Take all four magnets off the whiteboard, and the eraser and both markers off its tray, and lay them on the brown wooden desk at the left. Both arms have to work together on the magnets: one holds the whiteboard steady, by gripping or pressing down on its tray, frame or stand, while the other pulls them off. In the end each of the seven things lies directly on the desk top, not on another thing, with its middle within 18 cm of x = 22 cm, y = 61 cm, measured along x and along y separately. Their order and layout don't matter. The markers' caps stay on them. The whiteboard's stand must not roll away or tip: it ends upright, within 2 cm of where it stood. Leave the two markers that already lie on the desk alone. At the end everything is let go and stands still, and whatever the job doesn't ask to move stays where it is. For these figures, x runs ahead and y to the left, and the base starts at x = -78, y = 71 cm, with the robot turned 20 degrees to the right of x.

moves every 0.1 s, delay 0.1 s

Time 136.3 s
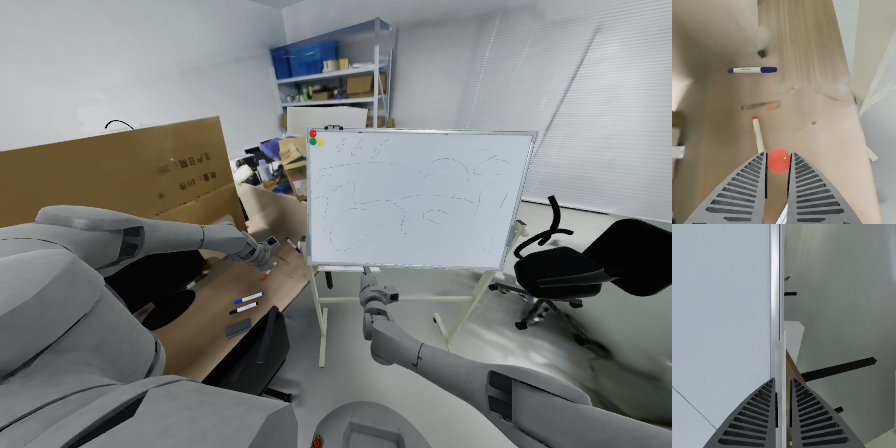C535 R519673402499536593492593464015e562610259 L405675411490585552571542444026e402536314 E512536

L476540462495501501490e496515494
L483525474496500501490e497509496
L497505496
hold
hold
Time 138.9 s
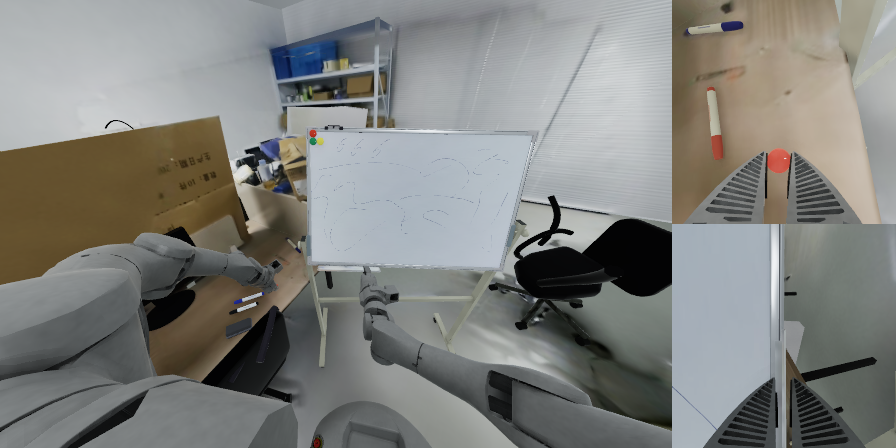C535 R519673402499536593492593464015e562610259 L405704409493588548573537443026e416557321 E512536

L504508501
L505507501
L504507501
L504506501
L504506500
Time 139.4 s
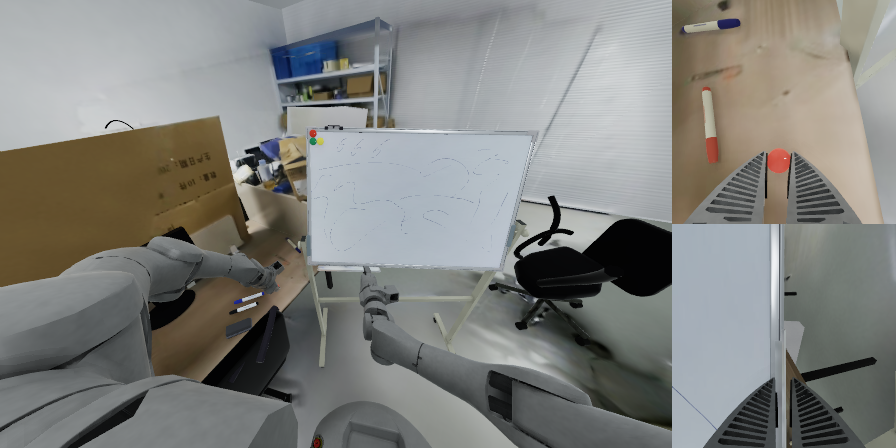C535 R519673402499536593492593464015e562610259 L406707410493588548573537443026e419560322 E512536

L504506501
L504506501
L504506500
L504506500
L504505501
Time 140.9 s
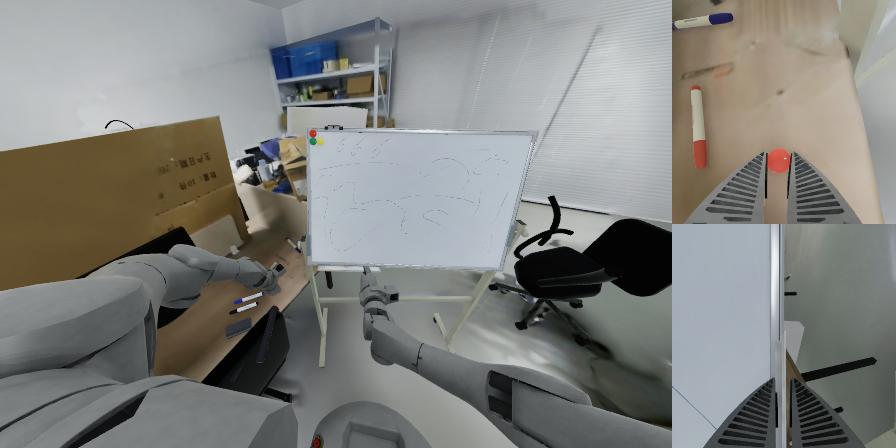C535 R519673402499536593492593464015e562610259 L407712411493588547573537443026e425566322 E512536

hold
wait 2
L500500500500500499514
L500500500500500499510
L499500500500500500506
hold
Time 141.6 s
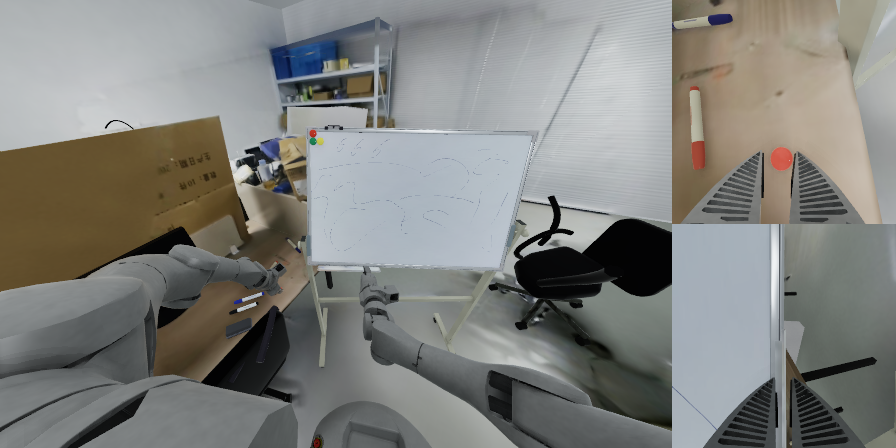C535 R519673402499536593492593464015e562610259 L408712411494588547574536443034e424566322 E512536

hold
hold
L500488497
L501476494
L503460498
L505451502500501501500
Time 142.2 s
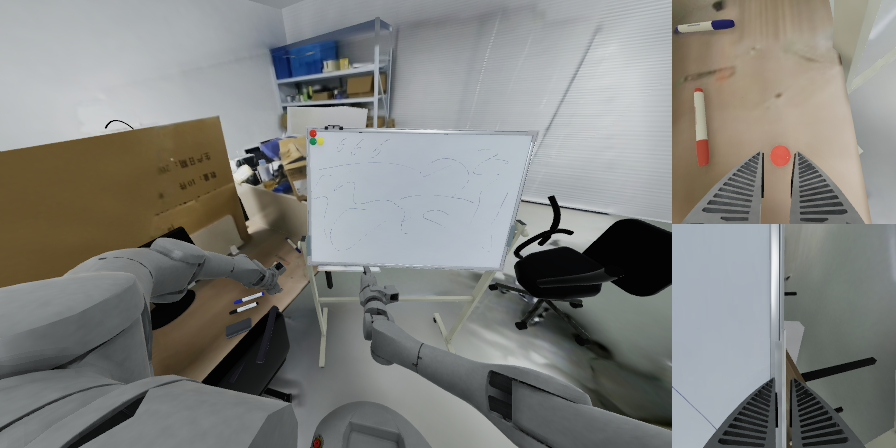C535 R519673402499536593492593464015e562610259 L409706409495588547574535443034e418559322 E512536

L509444506500503501500
L511441508500503502500
L512439510501503502500
L513440509501503501500
L512440508500503501500
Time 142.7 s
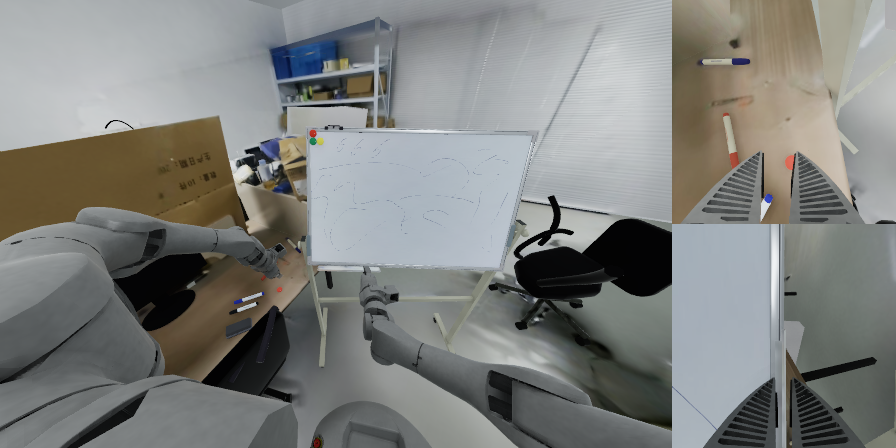C535 R519673402499536593492593464015e562610259 L415680410495588547571536439034e407538318 E512536

L513440508500503502500
L514440509500503502500
L515440509501503501500
L516440511502502501500
L516441511503502501500
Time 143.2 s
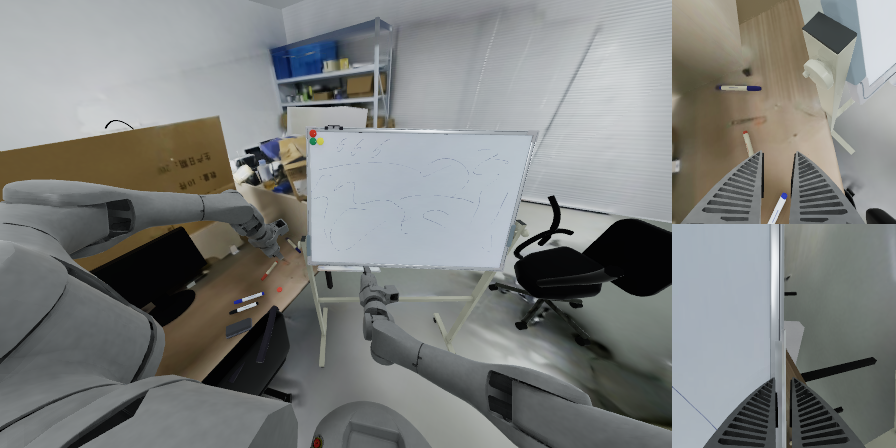C535 R519673402499536593492593464015e562610259 L423652413496589546568537436034e402524314 E512536

L519443510503502501500
L520444510503502501500
L521444512505502501500
L522445513506502500500
L523446513506502500500
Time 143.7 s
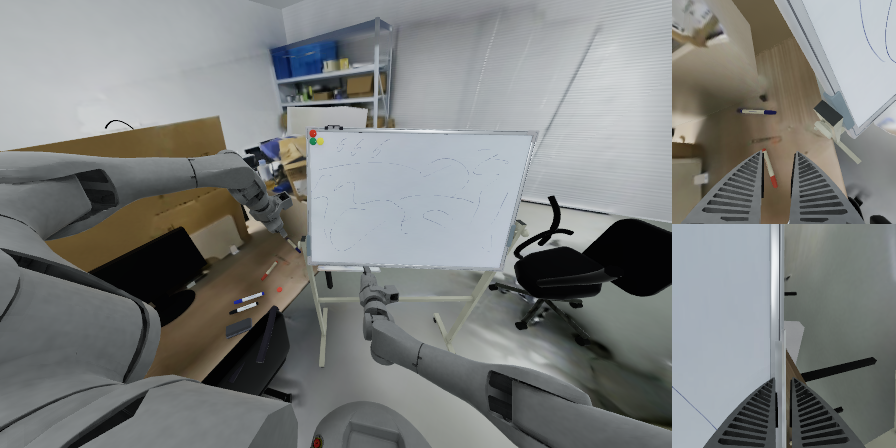C535 R519673402499536593492593464015e562610259 L432624418496585552565541437034e401513311 E512536

L524446514507502501500e506477498
L526448514508502501500e507478498
L527445517509502500500
L527448517510502500500
L527451517511501500500
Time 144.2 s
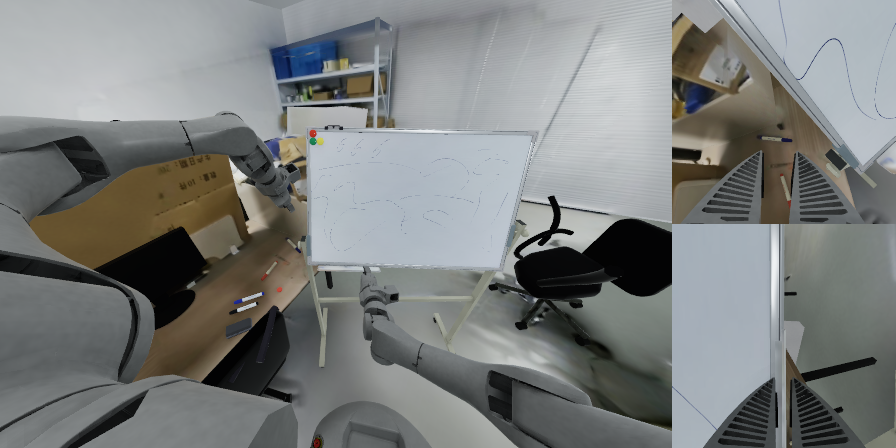C535 R519673402499536593492593464015e562610259 L445598426498577563564549441034e404504310 E512536

L529453517511501500500
L531453518511501500500e512484503
L533453519512502500500e513484504
L532450521513501500500
L532452520513501499500
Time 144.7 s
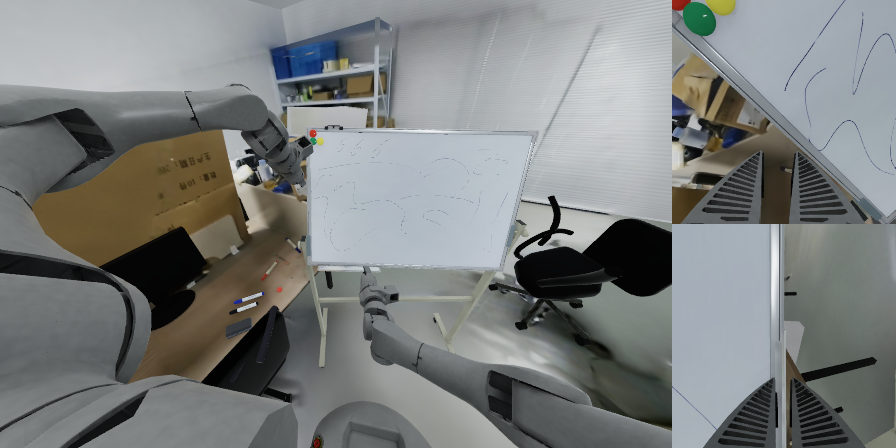C535 R519673402499536593492593464015e562610259 L459575435499563577564560452034e409498311 E512536

L533452520513501499500
L533453519513501499500
L533454519513501499500
L532455519512501499500
L532456519512501499500
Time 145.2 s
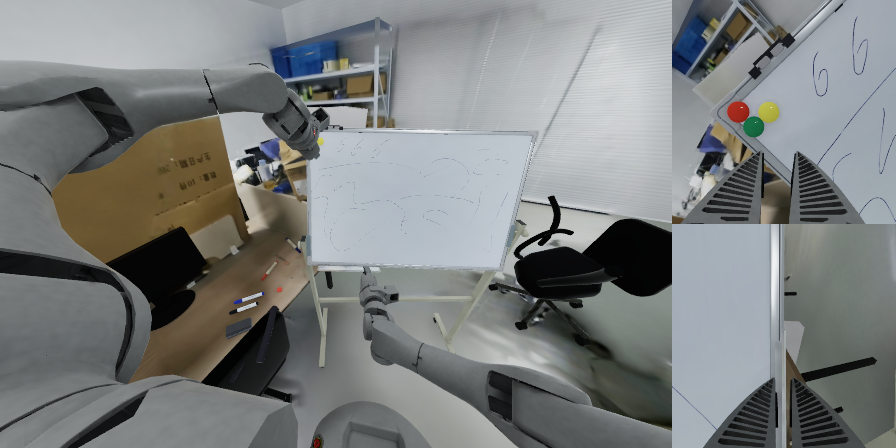C535 R519673402499536593492593464015e562610259 L474550445501544590565568466034e416494314 E512536

L520474511507501500500
L508491504
L501497502
L500498501
L500498501
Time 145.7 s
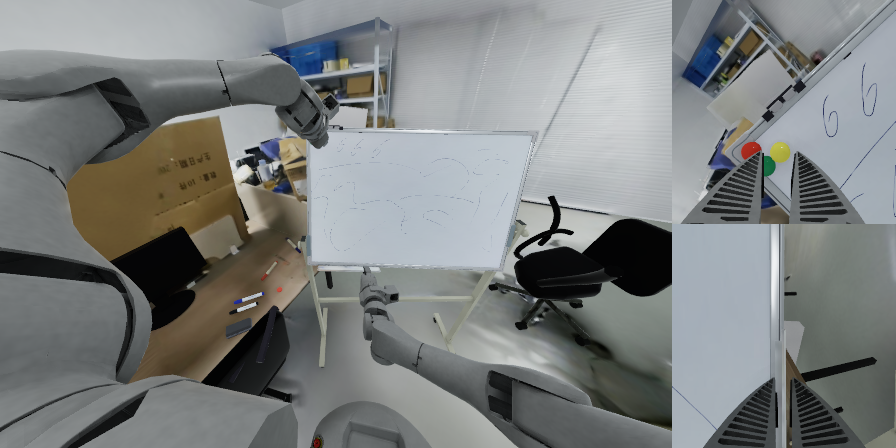C535 R519673402499536593492593464015e562610259 L481542449502537593565570471034e420493316 E512536

L500498501
hold
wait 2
L500503505500501502500
L501506510500502505500
L500509512500502506500
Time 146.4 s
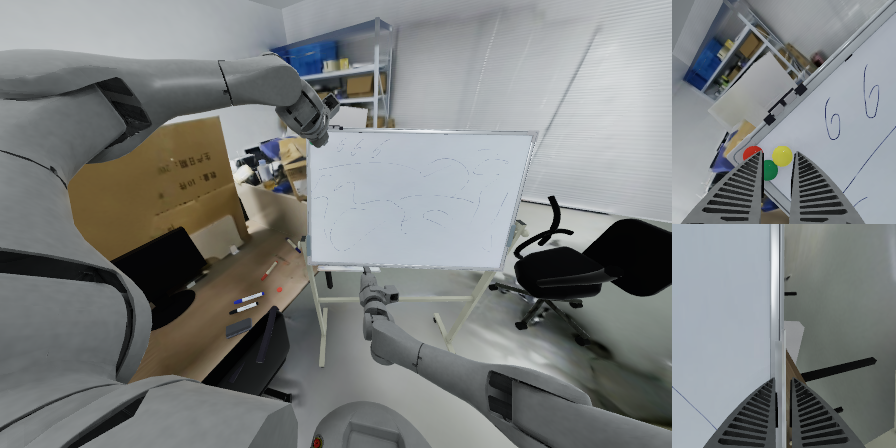C535 R519673402499536593492593464015e562610259 L481541451502536593563572471034e421493316 E512536

L500509512500502506500
L500509512499501503500
L500508512
L500505507
L500503502
